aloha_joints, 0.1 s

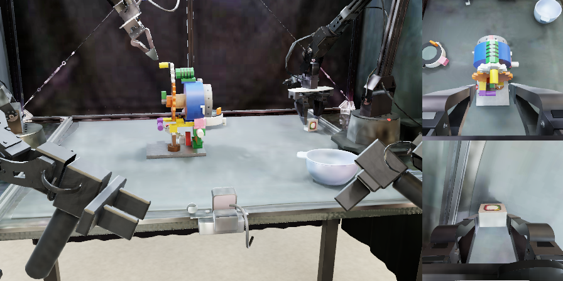R joints -65 -7 50 1 48 9, 208 -365 41, -1 0 -100, -29 96 0, 36. L joints 15 -23 23 -11 56 18, 65 123 262, 0 -58 -81, -100 -1 0, 44. Camera -1022 106 369, 95 -11 -30, -12 -99 0
[0.267, -0.406, 0.400, -0.189, 0.981, 0.306, 0.72, -1.129, -0.127, 0.876, 0.011, 0.830, 0.149, 0.59]

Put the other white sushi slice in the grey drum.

[0.267, -0.406, 0.400, -0.189, 0.981, 0.306, 0.73, -1.102, -0.248, 0.864, 0.010, 0.904, 0.136, 0.00]
